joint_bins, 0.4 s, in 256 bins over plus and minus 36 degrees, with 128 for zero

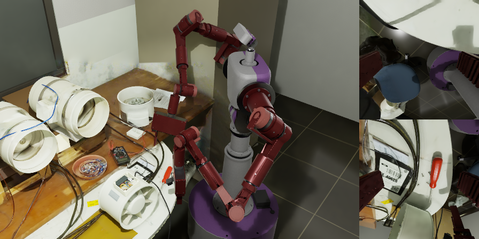R joints 29 114 -26 -80 -68 -50 28, 420 131 100, 23 21 -95, -92 37 -14, 92. L joints 50 63 -58 -115 -53 127 -50, 381 392 31, 2 -1 -100, -2 -100 1, 92. Camera 503 1560 1235, -9 -82 -56, -99 11 0

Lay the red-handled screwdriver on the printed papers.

73 133 130 151 82 154 139 255 128 128 128 128 128 128 128 255
